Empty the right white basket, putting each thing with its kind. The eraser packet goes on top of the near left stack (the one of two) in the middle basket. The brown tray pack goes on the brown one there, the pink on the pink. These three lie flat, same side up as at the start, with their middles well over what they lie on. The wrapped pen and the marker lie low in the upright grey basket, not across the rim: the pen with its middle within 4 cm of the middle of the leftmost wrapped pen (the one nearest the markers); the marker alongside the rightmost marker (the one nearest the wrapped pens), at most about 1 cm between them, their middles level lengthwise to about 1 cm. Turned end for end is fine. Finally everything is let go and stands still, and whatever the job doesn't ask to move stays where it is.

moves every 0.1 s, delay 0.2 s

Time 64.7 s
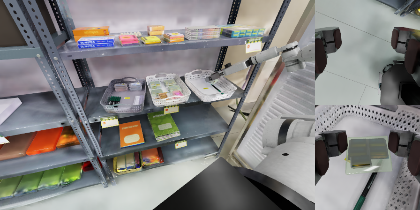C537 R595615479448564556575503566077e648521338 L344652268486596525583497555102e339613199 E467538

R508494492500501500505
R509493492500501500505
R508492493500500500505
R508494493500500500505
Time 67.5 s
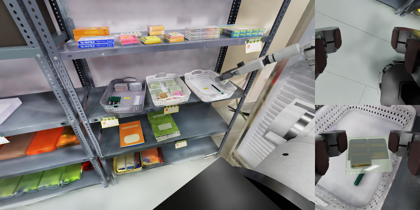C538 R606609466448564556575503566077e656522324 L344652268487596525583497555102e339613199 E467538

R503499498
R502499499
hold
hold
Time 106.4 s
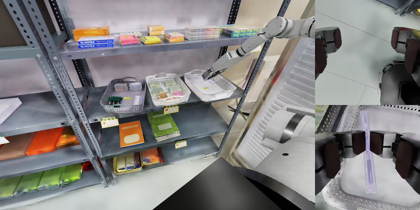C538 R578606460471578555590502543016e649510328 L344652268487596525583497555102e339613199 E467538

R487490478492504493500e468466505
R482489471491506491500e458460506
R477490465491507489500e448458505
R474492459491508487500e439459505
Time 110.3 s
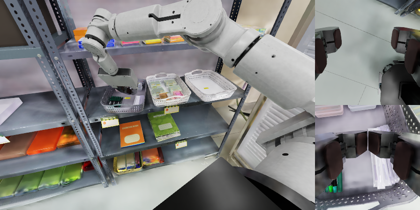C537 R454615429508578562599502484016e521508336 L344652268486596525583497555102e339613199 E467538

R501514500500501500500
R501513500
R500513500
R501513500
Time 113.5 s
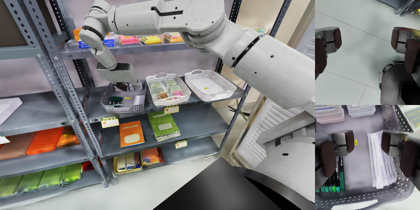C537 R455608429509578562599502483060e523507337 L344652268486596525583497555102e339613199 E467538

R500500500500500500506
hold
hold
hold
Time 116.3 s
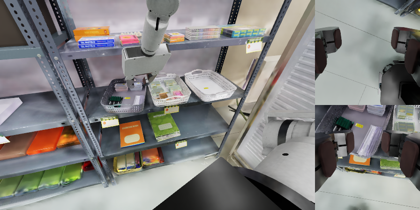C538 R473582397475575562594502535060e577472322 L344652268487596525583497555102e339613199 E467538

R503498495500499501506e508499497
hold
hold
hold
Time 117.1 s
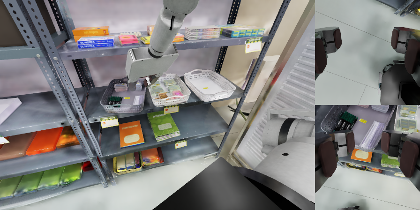C538 R474580391471575560591503541060e584471319 L344652268486596525583497555102e339613199 E467538

hold
hold
hold
hold
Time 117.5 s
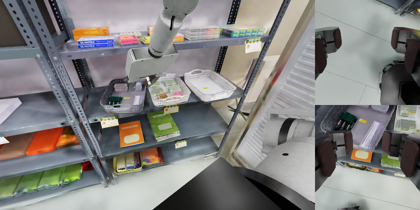C538 R474580391471575560591503541063e584471319 L344652268486596525583497555102e339613199 E467538

hold
R500500500500500500505
R500500500500500500505
hold
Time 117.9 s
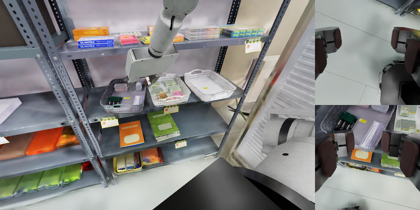C538 R474580391471575560591503541062e584471319 L344652268486596525583497555102e339613199 E467538

hold
hold
hold
hold
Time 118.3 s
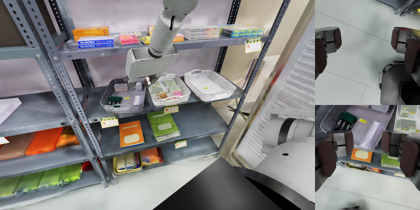C538 R474580391471575560591503541061e584471319 L344652268486596525583497555102e339613199 E467538

R500500500500500500505
R500500500500500500506
R500500500500500500505
hold
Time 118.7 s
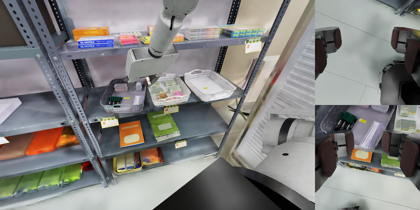C538 R474580391471575560591503541065e584471319 L344652268486596525583497555102e339613199 E467538

hold
hold
hold
hold
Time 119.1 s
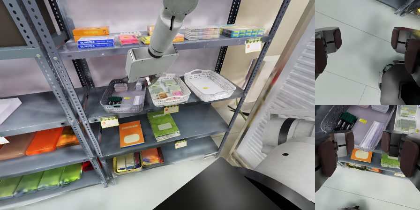C538 R474580391471575560591503541060e584471319 L344652268486596525583497555102e339613199 E467538

R500500500500500500505
hold
hold
hold
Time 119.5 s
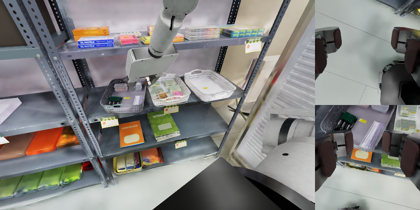C538 R474580391471575560591503541065e584471319 L344652268486596525583497555102e339613199 E467538

hold
hold
R500500500500500500505
R500500500500500500506
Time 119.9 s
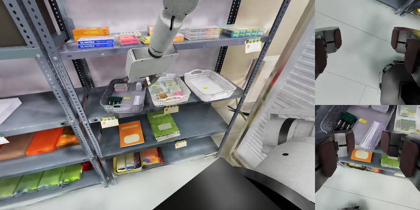C538 R474580391471575560591503540059e584471319 L344652268486596525583497555102e339613199 E467538

hold
hold
hold
hold
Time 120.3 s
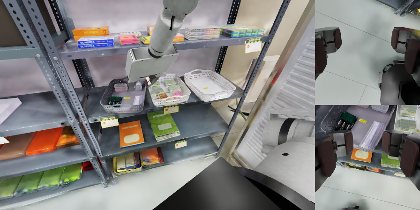C538 R474580391471575560591503540063e584471319 L344652268486596525583497555102e339613199 E467538

hold
R500500500500500500505
R500500500500500500506
hold
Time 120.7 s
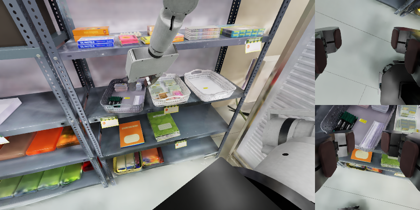C538 R474580391471575560591503540063e584471319 L344652268486596525583497555102e339613199 E467538

hold
hold
hold
hold
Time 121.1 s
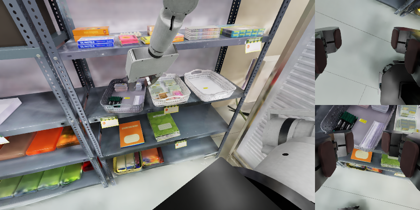C538 R474580391471575560591503540060e584471319 L344652268486596525583497555102e339613199 E467538

R500500500500500500505
R500500500500500500505
hold
hold
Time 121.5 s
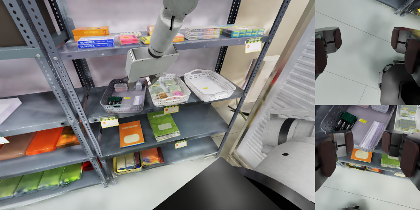C538 R474580391471575560591503540064e584471319 L344652268486596525583497555102e339613199 E467538

hold
hold
R500500500500500500505
R500500500500500500506
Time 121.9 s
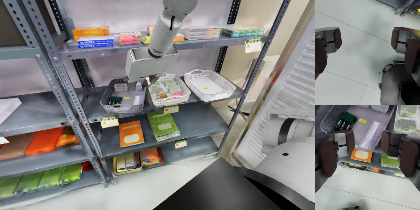C538 R474580391471575560591503540060e584471319 L344652268486596525583497555102e339613199 E467538

hold
hold
hold
hold
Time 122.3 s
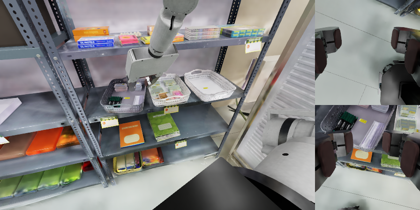C538 R474580391471575560591503540064e584471319 L344652268486596525583497555102e339613199 E467538

hold
hold
R500500500500500500505
R500500500500500500505
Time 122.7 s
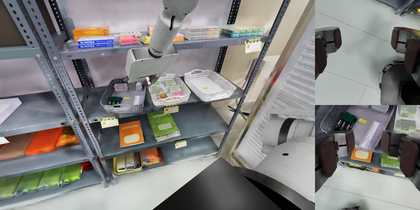C538 R474580391471575560591503540061e584471319 L344652268486596525583497555102e339613199 E467538

hold
hold
hold
hold
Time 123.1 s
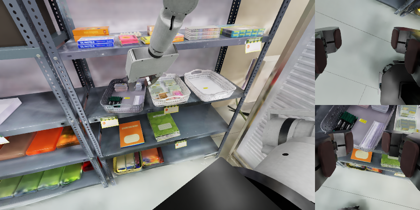C538 R474580391471575560591503540061e584471319 L344652268486596525583497555102e339613199 E467538

R500500500500500500505
R500500500500500500506
hold
hold
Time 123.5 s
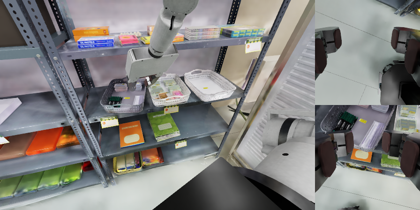C538 R475580391471575560591503540065e584471319 L344652268486596525583497555102e339613199 E467538

hold
hold
hold
R500500500500500500505
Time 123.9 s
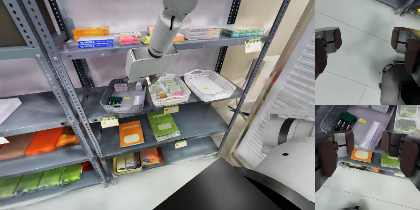C538 R474580391471575560591503540060e584471319 L344652268486596525583497555102e339613199 E467538

R500500500500500500505
hold
hold
hold
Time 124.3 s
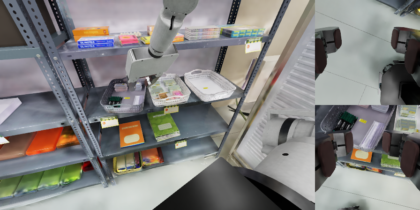C538 R475580391471575560591503540064e584471319 L344652268487596525583497555102e339613199 E467538

hold
hold
R500500500500500500506
R500500500500500500506
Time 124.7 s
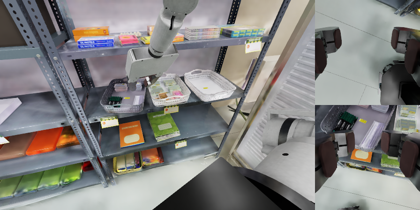C538 R475580391471575560591503540060e584471319 L344652268486596525583497555102e339613199 E467538

hold
hold
hold
hold
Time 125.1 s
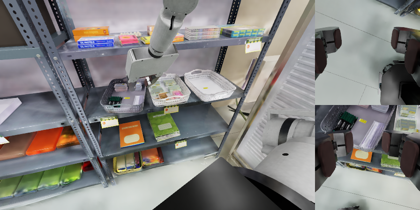C538 R475580391471575560591503540062e584471319 L344652268487596525583497555102e339613199 E467538

hold
R500501500500500500505
R500500500500500500505
hold
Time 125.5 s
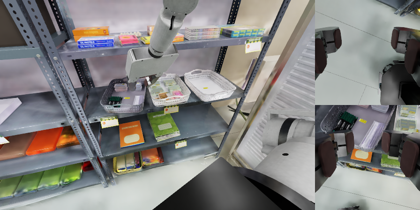C538 R475580391471575560591503540064e584471319 L344652268486596525583497555102e339613199 E467538

hold
hold
hold
hold
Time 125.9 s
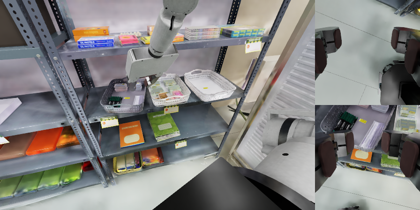C538 R475580391471575560591503540060e584471319 L344652268487596525583497555102e339613199 E467538

R500500500500500500505
R500500500500500500505
hold
hold
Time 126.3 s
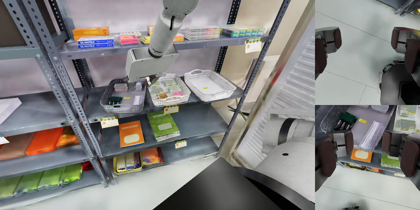C538 R475580391471575560591503540065e584471319 L344652268487596525583497555102e339613199 E467538

hold
hold
hold
R500500500500500500505
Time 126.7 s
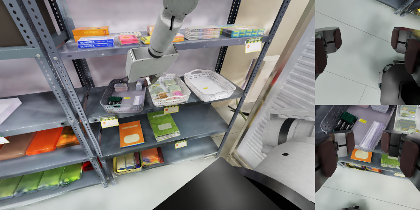C538 R475580391471575560591503540060e584471319 L344652268486596525583497555102e339613199 E467538

hold
hold
hold
hold
